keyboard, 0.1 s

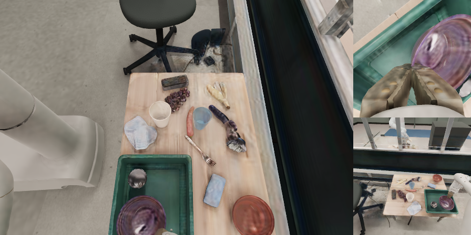R -46 710 -59, -34 91 22, -77 -41 49, 6. Camera 792, 1 89 45, 100 -1 0

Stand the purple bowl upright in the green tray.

> d1 f5 x6
